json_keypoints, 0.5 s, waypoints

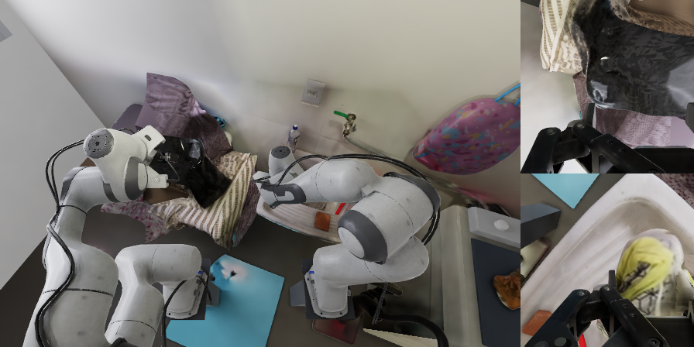R 344 -102 100, -3 -7 -100, 94 34 -5, 54. L 349 352 381, 46 -2 -89, 0 100 -2, 87. Camera -134 11 1106, 51 -2 -86, 0 -100 3
{"right": {"points": [347.1, -94.2, 219.3, 309.5, -115.1, 101.4, 378.5, -89.9, 97.8]}, "left": {"points": [293.6, 354.9, 487.3, 349.2, 406.0, 379.7, 349.2, 298.8, 382.2]}}

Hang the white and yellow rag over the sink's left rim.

{"right": {"points": [382.0, -20.1, 201.2, 358.4, -34.4, 83.2, 390.1, -44.7, 82.8]}}
